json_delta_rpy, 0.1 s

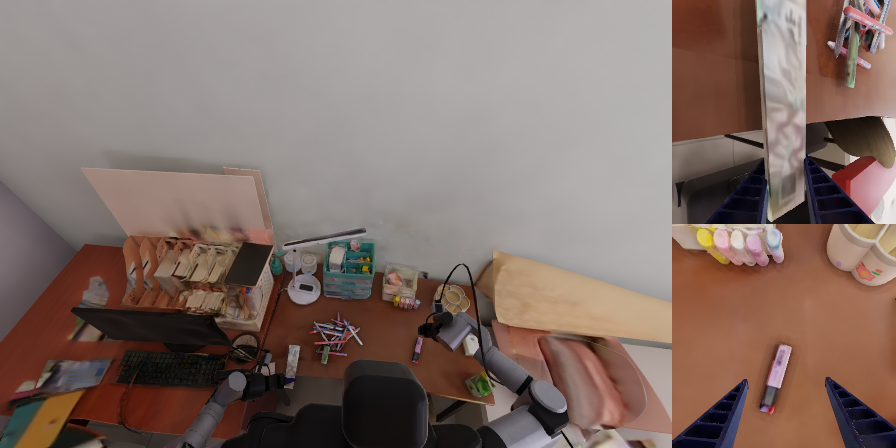R 441 -310 141, 42 2 -91, -4 -100 -4, 69. L 264 251 10, 37 -65 -66, 0 -72 70, 30. Camera -53 59 1300, 68 3 -73, 6 -100 1

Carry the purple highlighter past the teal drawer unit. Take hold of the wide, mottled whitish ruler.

{"right": {"position": {"x": 0.4, "y": 0.1, "z": 1.7}, "rotation": {"roll": 0.1, "pitch": -0.5, "yaw": 0.2}, "grip": 0.68}, "left": {"grip": 0.08}}
